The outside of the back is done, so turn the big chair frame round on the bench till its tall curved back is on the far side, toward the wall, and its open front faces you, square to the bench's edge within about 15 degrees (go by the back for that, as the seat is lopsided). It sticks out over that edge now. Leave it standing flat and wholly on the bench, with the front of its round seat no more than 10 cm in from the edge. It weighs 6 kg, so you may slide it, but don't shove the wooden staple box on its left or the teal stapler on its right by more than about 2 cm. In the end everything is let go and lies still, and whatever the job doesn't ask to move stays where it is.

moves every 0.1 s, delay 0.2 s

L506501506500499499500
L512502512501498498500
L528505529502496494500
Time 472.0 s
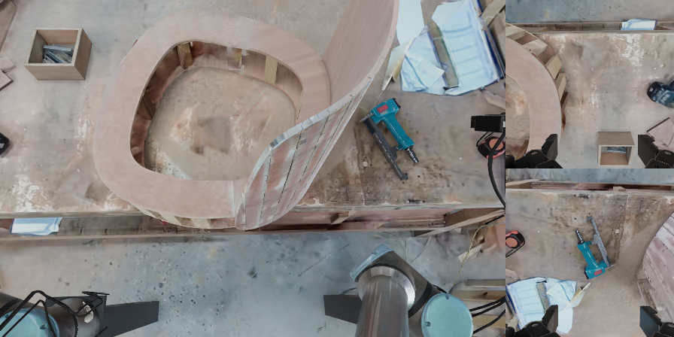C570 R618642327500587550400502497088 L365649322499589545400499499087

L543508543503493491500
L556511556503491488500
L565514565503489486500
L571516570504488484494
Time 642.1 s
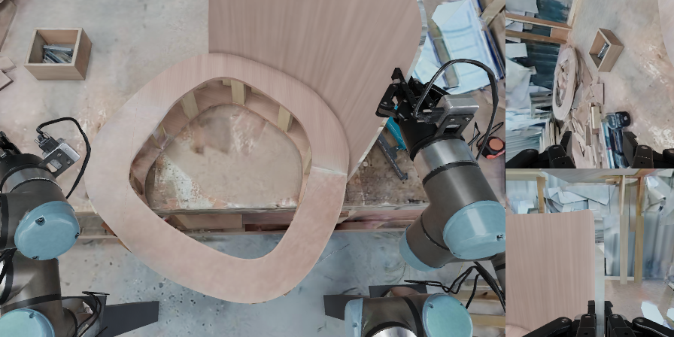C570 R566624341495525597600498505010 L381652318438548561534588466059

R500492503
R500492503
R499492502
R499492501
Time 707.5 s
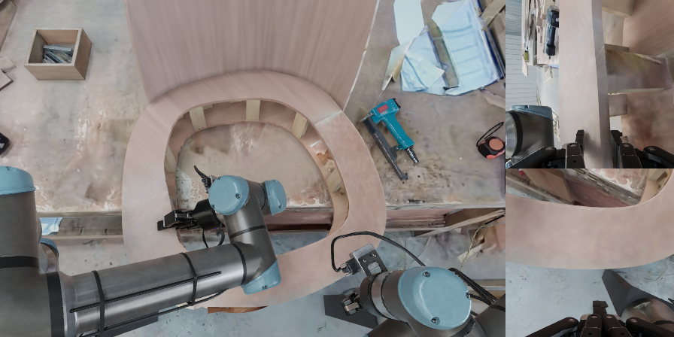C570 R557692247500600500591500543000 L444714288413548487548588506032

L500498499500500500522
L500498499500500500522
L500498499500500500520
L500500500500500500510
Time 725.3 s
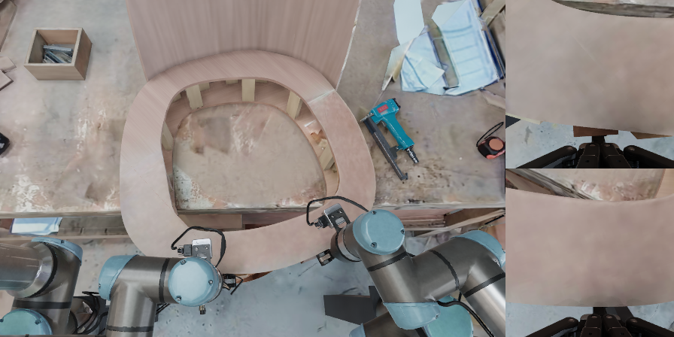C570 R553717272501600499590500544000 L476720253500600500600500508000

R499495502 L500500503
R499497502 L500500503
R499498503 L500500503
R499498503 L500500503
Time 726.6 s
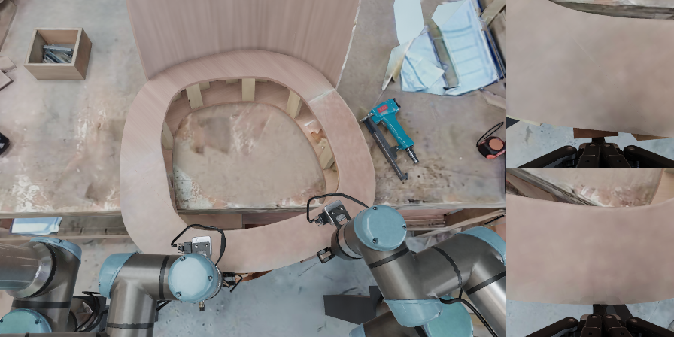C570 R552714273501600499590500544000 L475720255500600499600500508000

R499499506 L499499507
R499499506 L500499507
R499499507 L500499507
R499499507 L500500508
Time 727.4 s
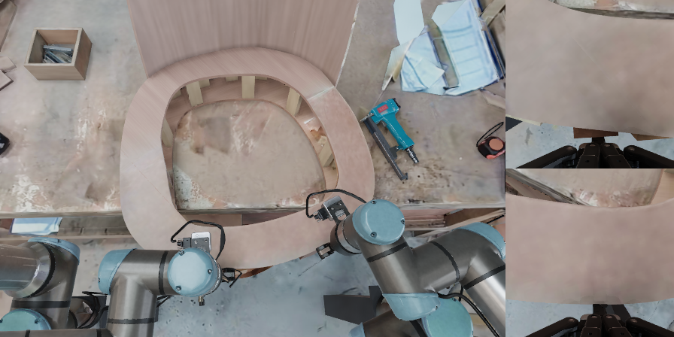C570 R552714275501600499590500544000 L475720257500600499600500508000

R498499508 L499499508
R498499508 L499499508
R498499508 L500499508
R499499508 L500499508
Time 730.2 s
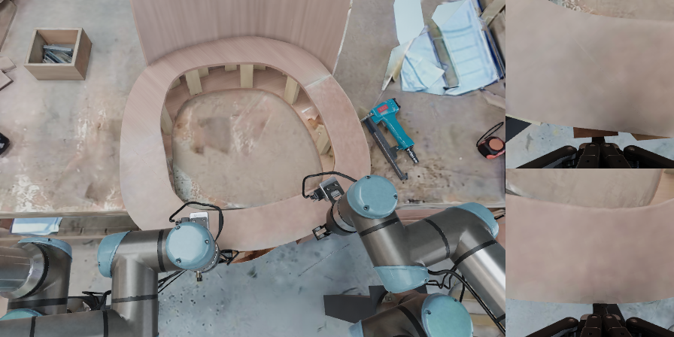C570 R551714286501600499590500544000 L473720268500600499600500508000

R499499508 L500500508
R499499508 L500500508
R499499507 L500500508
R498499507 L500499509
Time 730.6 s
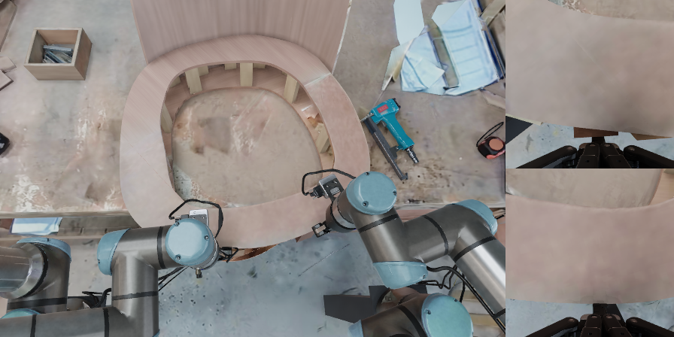C570 R551714287501600499590500544000 L473720269500600499600500508000

R500500500 L500500500
hold
L500500498
L501500493
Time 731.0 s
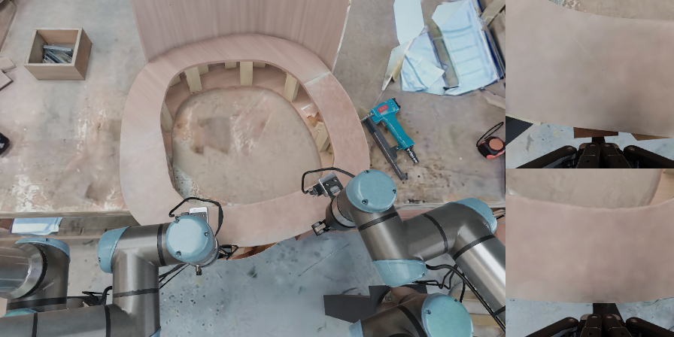C570 R550714288501600499590500544000 L473720270500600499600500508000

L501500493
L501500494
L501500496
hold
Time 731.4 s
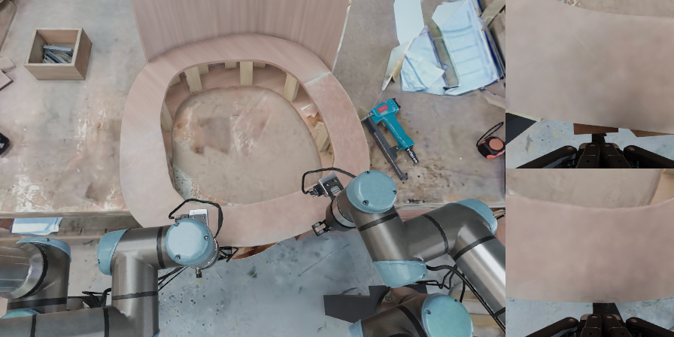C570 R550714288501600499590500544000 L473720269500600500600500508000

hold
hold
hold
hold
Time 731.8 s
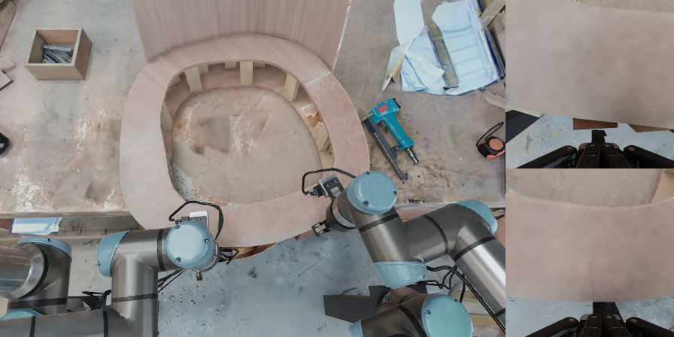C570 R550714288501600499590500544000 L473720268500600500600500508000

R499500501 L499500503
R499500502 L499500504
R499500503 L499500505
R498499503 L499500505
R499499503 L500500505
R499499503 L500500504
R499499503 L501500504
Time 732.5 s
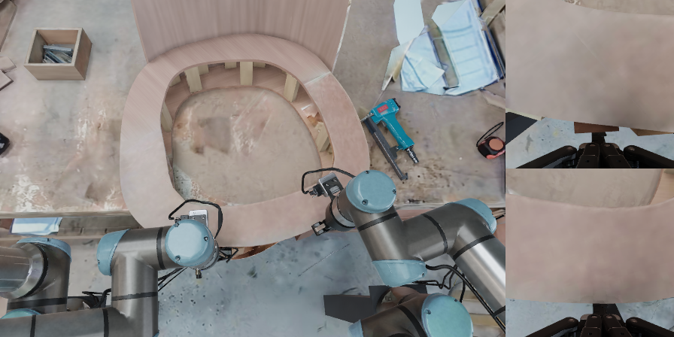C570 R550714288501600499590500544000 L473720269500600500600500508000

R499499504 L501500503
R499498504 L501499503
R499498505 L501499503
R499498505 L501499503
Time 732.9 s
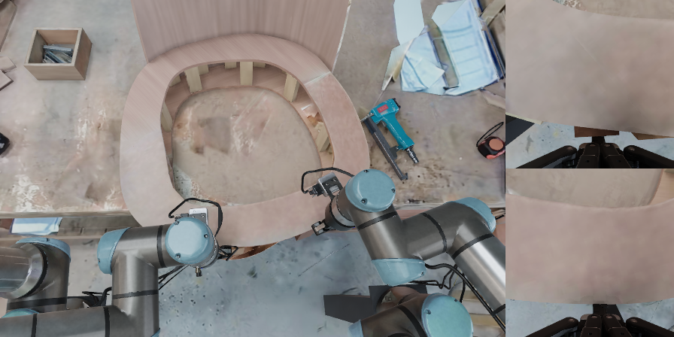C570 R550714288501600498590500544000 L473720270500600500600500508000

R499498506 L500499503
R500500500500500500500 L500500500
hold
hold
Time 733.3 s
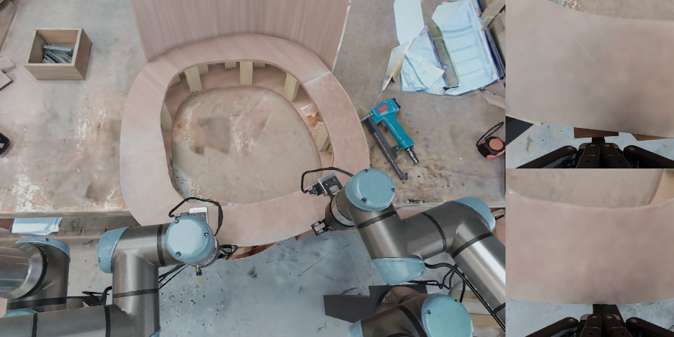C570 R550714288501600498590500544000 L473720270500600500600500508000

hold
L500500501
L500500502
L500500503
L500500503
L500500504
R500500501 L500500504
L500500505
R500500502 L500500505
R500500500 L500500500
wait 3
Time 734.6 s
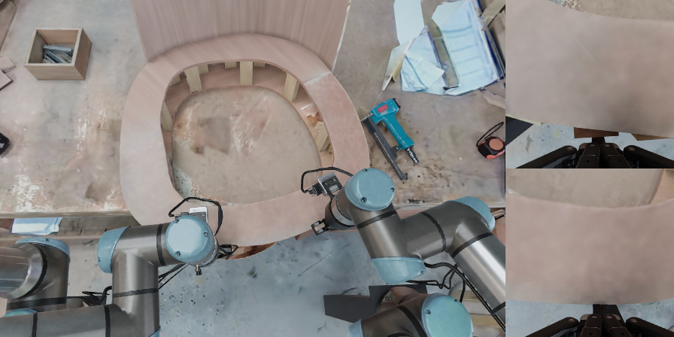C570 R550714288501600498590500544000 L473720271500600499600500508000

hold
R500503499
R501507499
R501510499
R501513499
R500512499
R500510500
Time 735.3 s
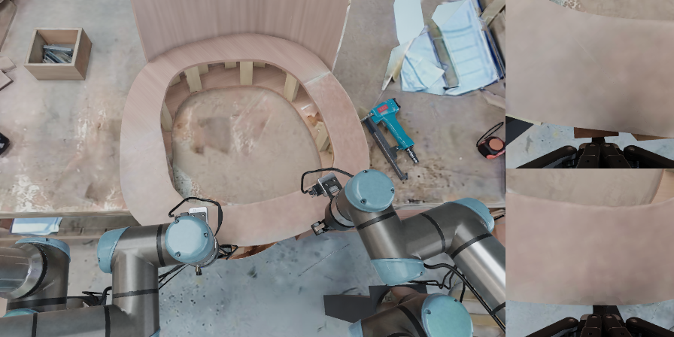C570 R550715288501600499590500544000 L473720271500600500600500508000

R500507501
R500504501 L500500501
R500502502 L500499501
R500501502 L500499502
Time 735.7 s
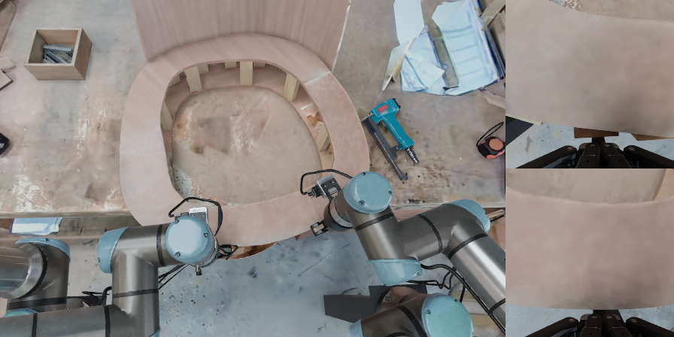C570 R550718288501600499590500544000 L473720271500600500600500508000

R499500503 L500499502
R499499503 L500499503
R499499504 L500498504
R499498505 L500498504
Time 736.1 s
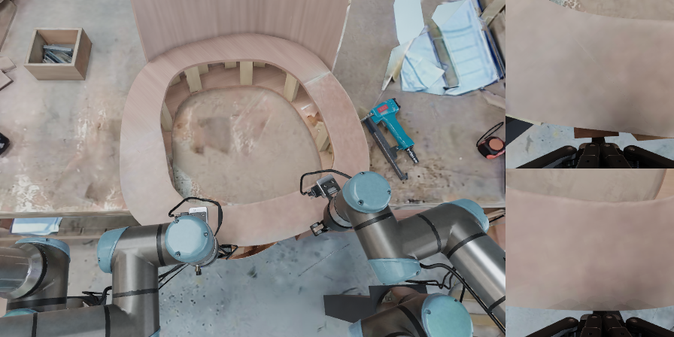C570 R550718288501600498590500544000 L473720271500600500600500508000

R499498505 L500498505
R499498506 L500498506
R499498507 L500498506
R499498507 L500498507
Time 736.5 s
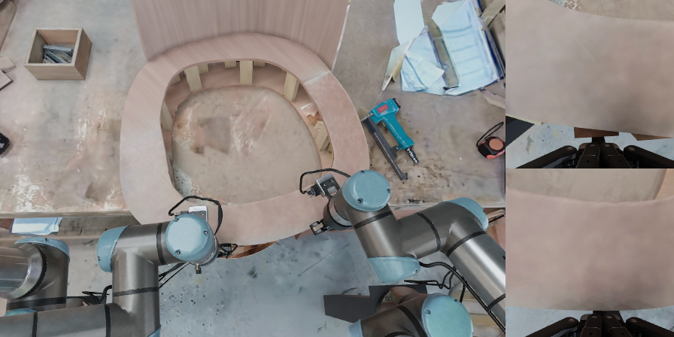C570 R550718289501600498590500544000 L473720271500600500600500508000

R499498508 L500498508
R499498509 L499498509
R499498509 L499498509
R499498510 L499498510
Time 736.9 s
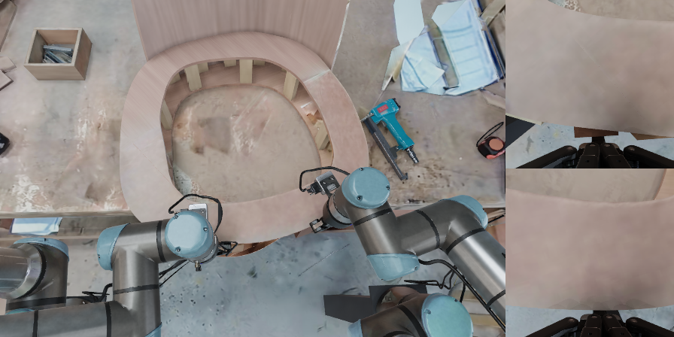C570 R550718290501600498590500544000 L473720272500600499600500508000

R499498510 L499498510
R499498510 L500498510
R499498510 L500498510
R499498510 L500498510
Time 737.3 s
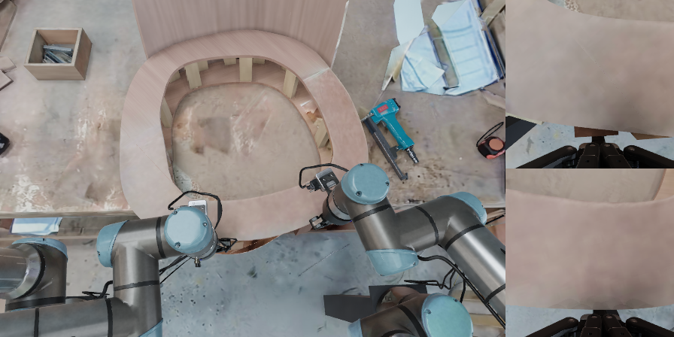C570 R550718292501600498590500544000 L472719274500600499600500508000

R499498510 L500498510
R499498510 L500498510
R499498510 L499498510
R499498510 L499498510
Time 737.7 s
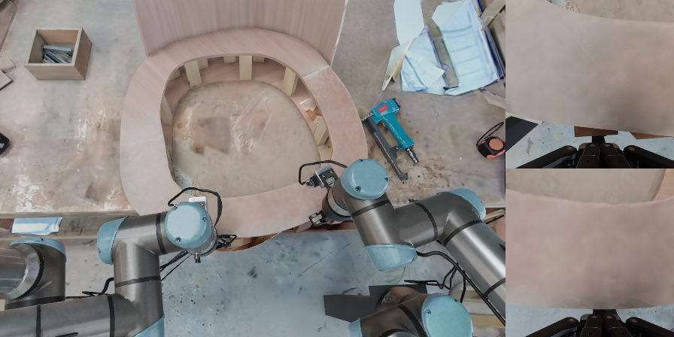C570 R550717294501600498590500544000 L472719276500600499600500508000

R499498509 L499498509
R499498509 L499498509
R499498509 L500498509
R499498510 L500498510
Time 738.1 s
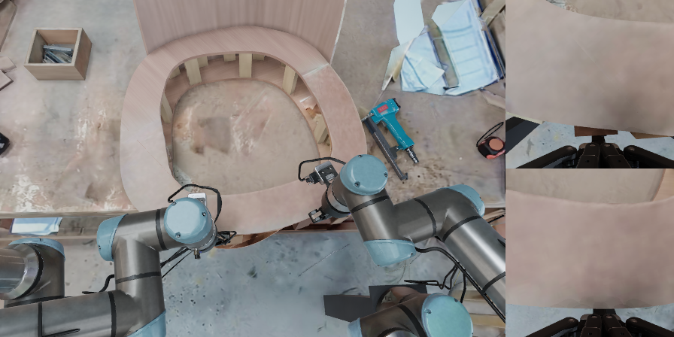C570 R550717296501600498590500544000 L472719278500600499600500508000

R499498510 L500498510
R499498510 L500498510
R499498510 L500498510
R499498510 L500498510
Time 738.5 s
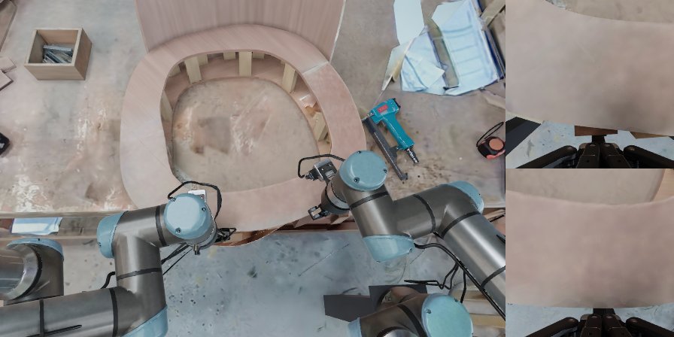C570 R550717298501600498590500544000 L472719280500600499600500508000

R499498510 L499498510
R499499510 L499498510
R499499510 L499498510
R499499510 L500498510
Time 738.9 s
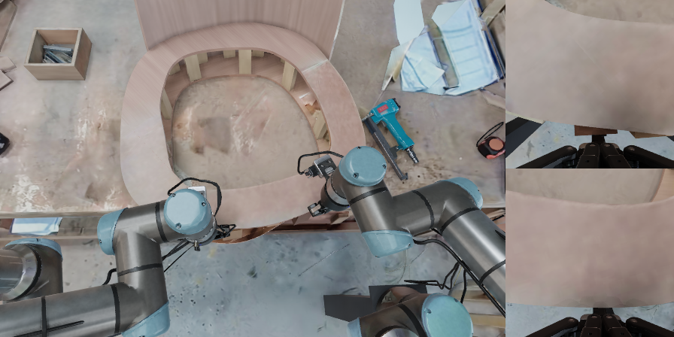C570 R549716300501600498590500544000 L472719282500600499600500508000

R499498510 L500498510
R499498510 L500498510
R499498510 L500498510
R499498510 L500498510
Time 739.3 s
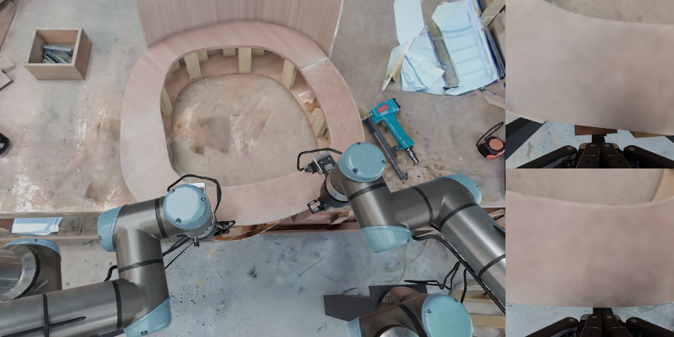C570 R549716302501600498590500544000 L471718284500600499600500508000

R499498509 L499498510
R499498509 L499498510
R499498509 L499498510
R499498510 L499498510
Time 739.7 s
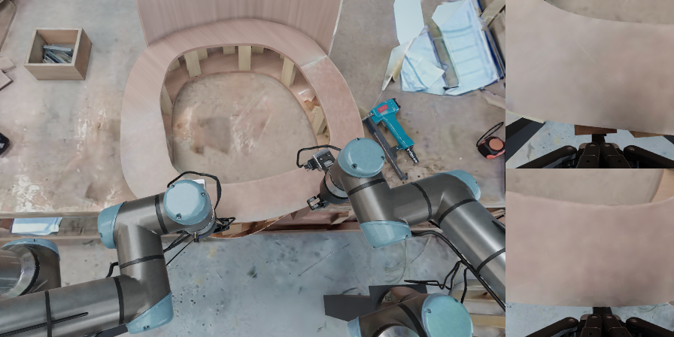C570 R549716304501600498590500544000 L471718286500600499600500508000

R499498510 L500498510
R499498510 L500498510
R499498510 L500498510
R499499510 L500498510
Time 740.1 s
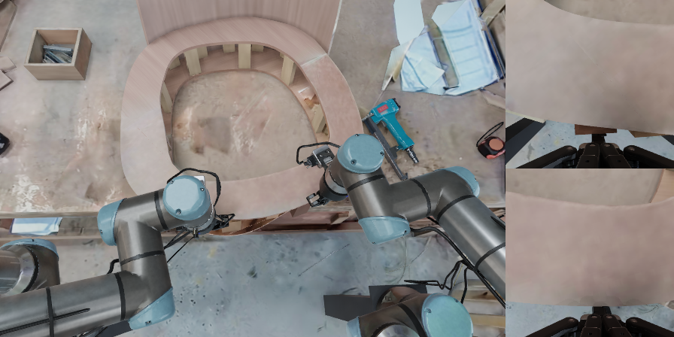C570 R549716306501600498590500544000 L471718288500600499600500508000

R499499510 L500498510
R499499510 L499498510
R499498510 L499497510
R498498510 L499497510
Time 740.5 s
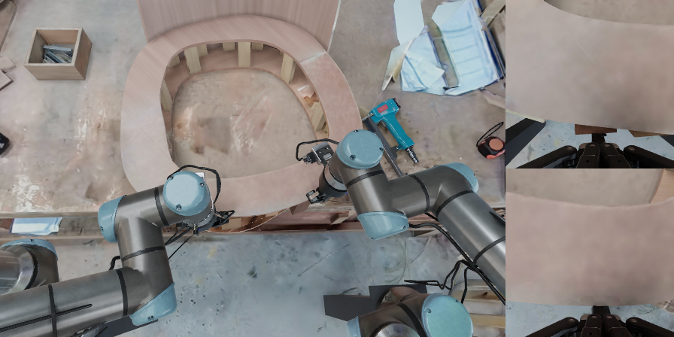C570 R549715308501600498590500544000 L471718290500600499600500508000

R499498510 L500497510
R499498509 L500498510
R499498510 L500498510
R499498509 L500498510
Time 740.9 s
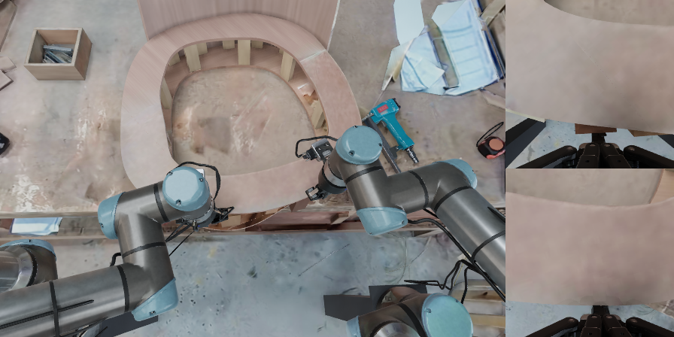C570 R549715310501600498590500544000 L471717292500600499600500508000

R499498510 L500498510
R499498510 L500498510
R499499510 L500498510
R499499510 L499498510
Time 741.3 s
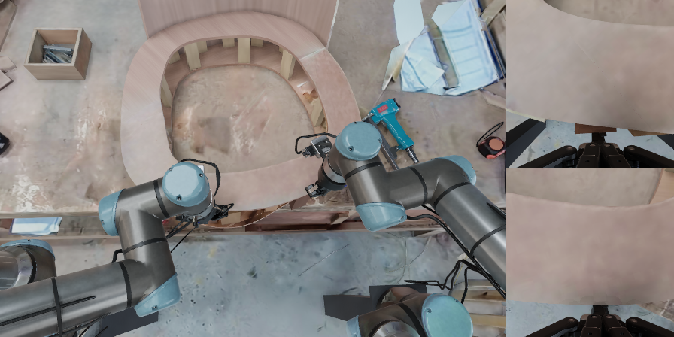C570 R548715311501600498590500544000 L470717294500600499600500508000

R499499509 L499498509
R499498509 L499498509
R499498508 L500498508
R499498507 L500498508
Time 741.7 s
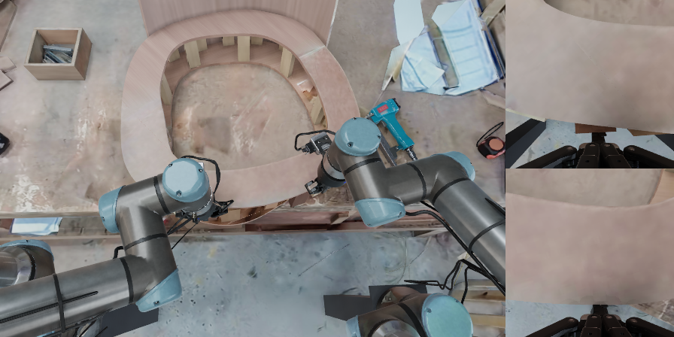C570 R548715313501600498590500544000 L470717296500600499600500508000

R499498506 L500497507
R499498506 L500497506
R499499504 L500498505
R499499503 L501498504
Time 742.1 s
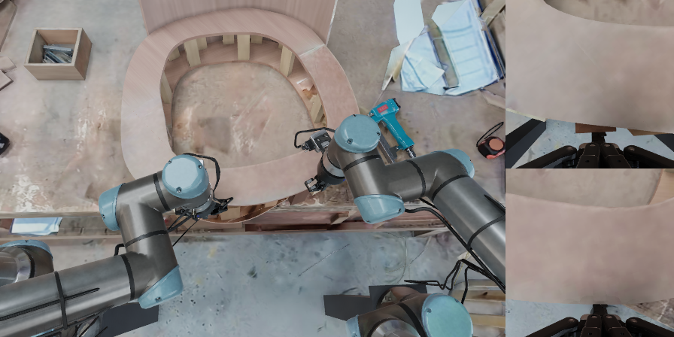C570 R548714315501600498590500544000 L470717297500600499600500508000

R500499503 L501498503
R500499502 L501499502
L501499502
L501499502
L501499502
L501499502
L501499502
L501499502
L501499502
L501499502
L501499502
R500501500 L501499500
R500501499 L501500499
R500505498 L501504498
R500509497 L501508497
R500512498 L501511498
R500514498 L500513498
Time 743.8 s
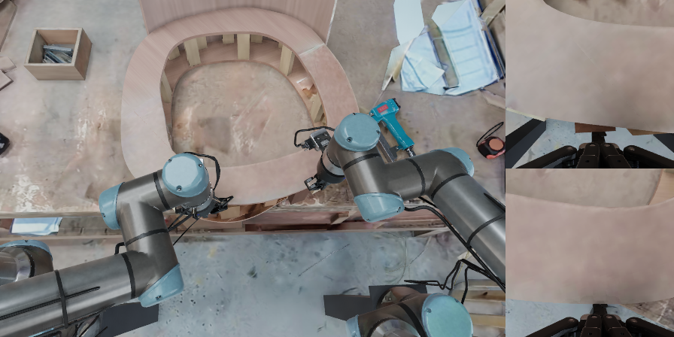C570 R548714315501600498590500544000 L470717298500600500600500508000

R500512499 L500511499
R500509500 L500508500
R500505500 L500504501
R500503500 L500502501
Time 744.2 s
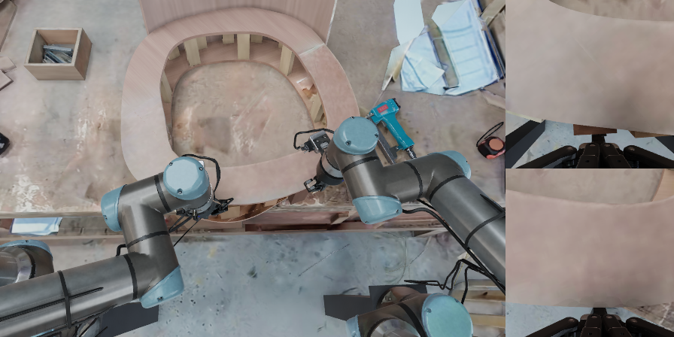C570 R548717315501600499590500544000 L470719297500600500600500508000

R500502501 L500500502
hold
R500501502 L500499502
R500500502 L500499502
R500499503 L500499503
R499499504 L500498504
R499498505 L500498505
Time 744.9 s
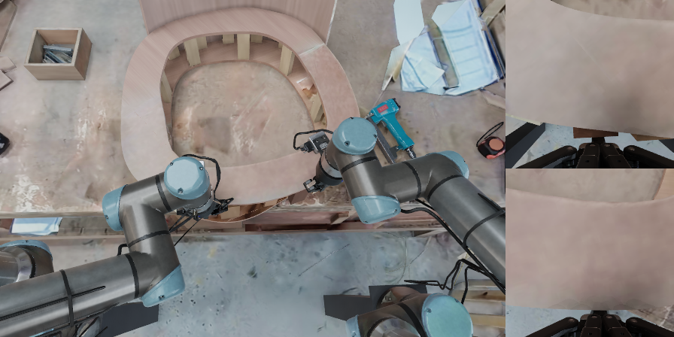C570 R548718315501600498590500544000 L470720298500600500600500508000

R499498505 L500498505
R499498506 L500498506
R499498507 L500498507
R499499508 L500498508
R499499509 L500498509
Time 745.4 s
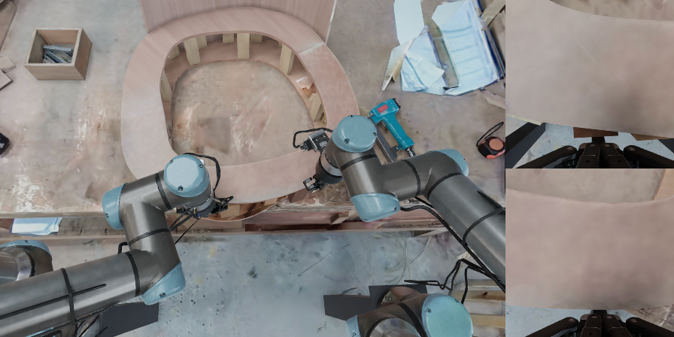C570 R548718316501600498590500544000 L470720299500600499600500508000

R499499509 L500498509
R499499509 L500498509
R499498509 L499498510
R499498509 L499498510
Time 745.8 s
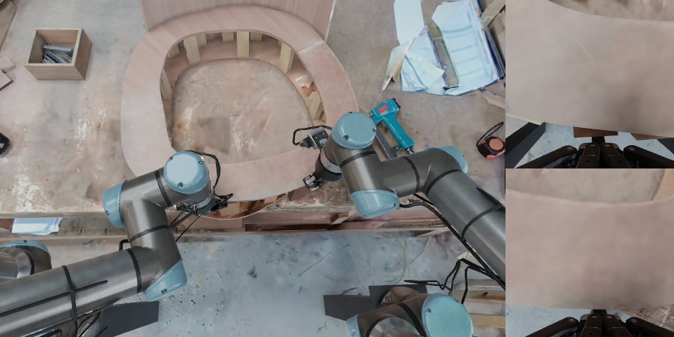C570 R548717318501600498590500544000 L470720300500600499600500508000

R499498509 L499498510
R499499509 L499498510
R499499509 L500498510
R499499509 L500498510
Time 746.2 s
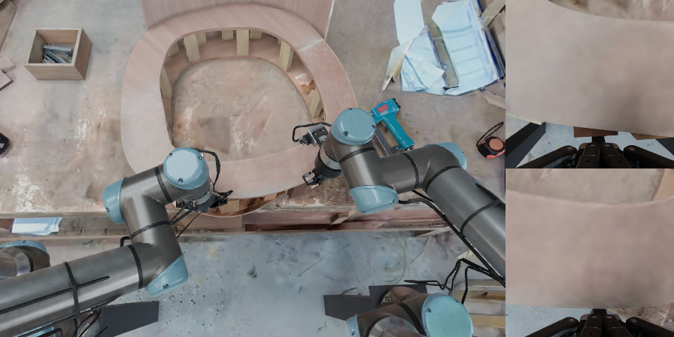C570 R548717320501600498590500544000 L470720302500600499600500508000

R499499509 L500498510
R499499509 L500497510
R499499509 L500497510
R499499509 L500497510
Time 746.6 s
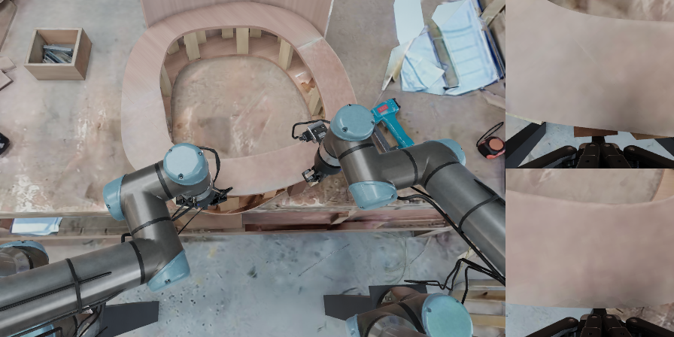C570 R547717322501600498590500544000 L469719304500600499600500508000

R499499509 L500498510
R499499509 L500498510
R499499509 L499498510
R499498509 L499498510
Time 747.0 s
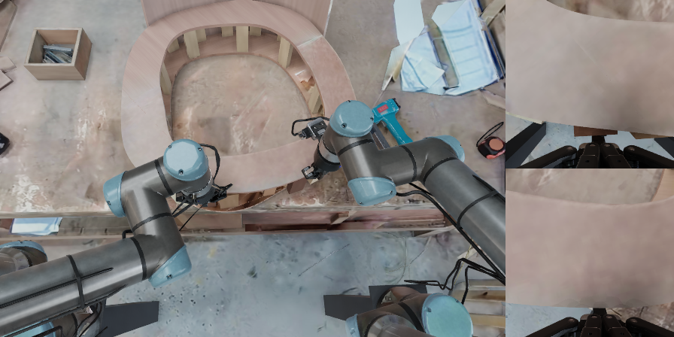C570 R547717324501600498590500544000 L469719306500600499600500508000

R499498509 L499498510
R499498509 L499498510
R499499509 L500498510
R499499510 L500497510
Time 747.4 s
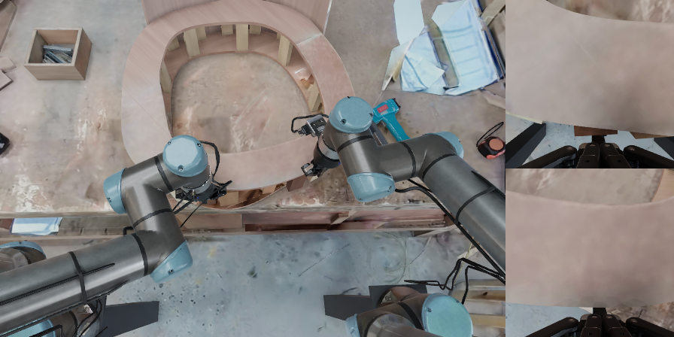C570 R547716326501600498590500544000 L469719308500600499600500508000

R499499510 L500497510
R499499510 L500497510
R499499509 L500498510
R499498509 L500498510
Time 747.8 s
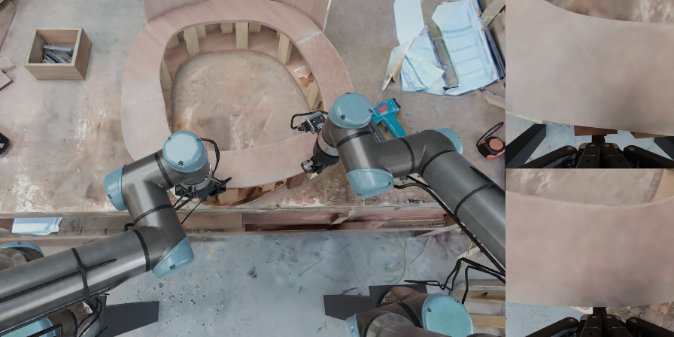C570 R547716328501600498590500544000 L469719310500600499600500508000

R499498509 L499498510
R499498509 L499498510
R499499509 L499498510
R499499509 L500498510
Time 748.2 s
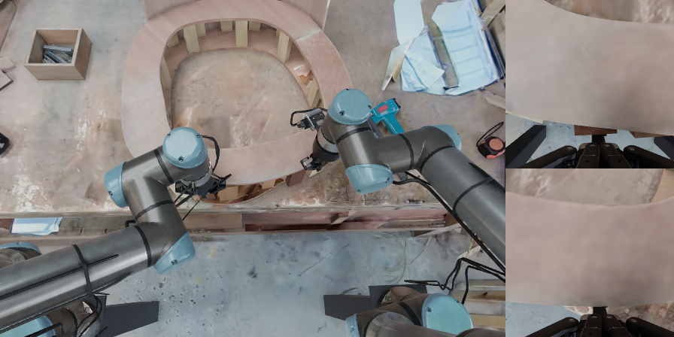C570 R547716330501600498590500544000 L469718312500600499600500508000

R499499509 L500498510
R499499509 L500497510
R499499509 L500497511
R499499509 L500497511
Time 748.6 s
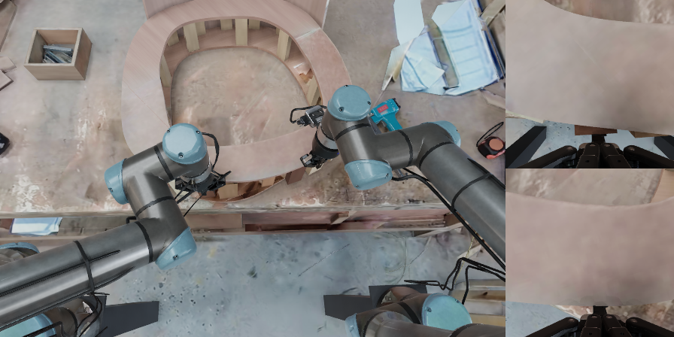C570 R547715331501600498590500544000 L468718313500600499600500508000

R499499509 L500497511
R499499509 L499498510
R499499508 L499498510
R499499508 L499498509
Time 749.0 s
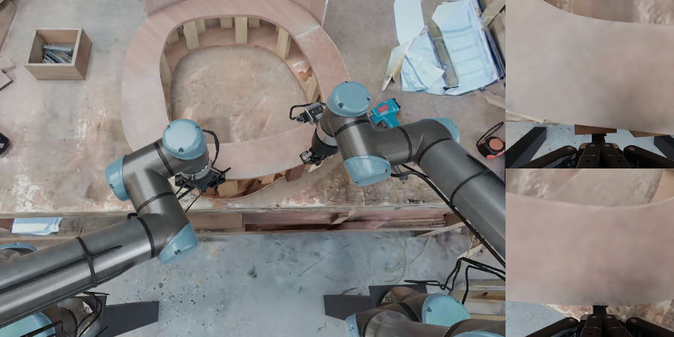C570 R546715333501600498590500544000 L468718316500600499600500508000

R499499507 L500498508
R500499506 L500498507
R500499505 L500498506
R500499504 L500498505
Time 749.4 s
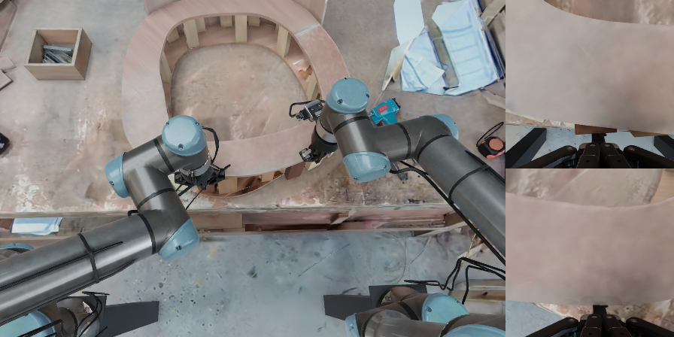C570 R546715335501600498590500544000 L468718317500600499600500508000

R500499503 L500498505
R500499503 L500498504
L500498503
L500498503
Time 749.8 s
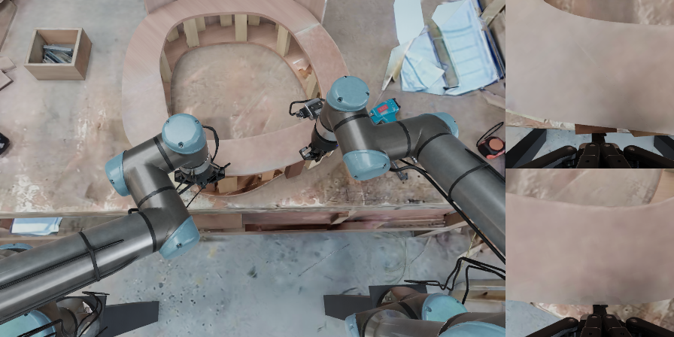C570 R546715336501600498590500544000 L468718318500600499600500508000

L501498502
L501498502
L501499502
L501499502
L501499502
L501499501
L501499501
L501499501
L501499501
L501499501
R501500497 L501498498
R502499494 L501498495
R506496485 L501494485
R510493477 L500491476
R513485466500500500520 L498483465499500500520
R515478458499500500520 L495476456499500500520
